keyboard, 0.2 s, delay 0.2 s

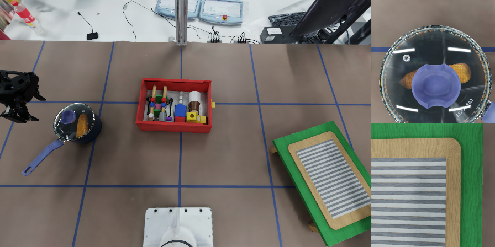R 654 536 80, -8 100 -3, 95 8 31, 43. L -517 570 270, 0 100 0, 0 0 -100, 76. Camera 788, 1 93 36, 100 -1 0

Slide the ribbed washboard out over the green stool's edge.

L> a10 r6 s1
